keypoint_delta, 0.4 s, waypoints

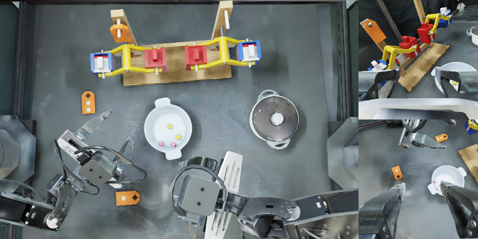R -6 612 -45, -73 66 20, 26 -1 96, 53. L -134 678 67, 50 37 78, 71 35 -61, 56. Camera 857, -1 99 12, 100 1 0

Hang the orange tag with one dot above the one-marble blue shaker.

R500494499497497494499498503 L465513468521526438539538472
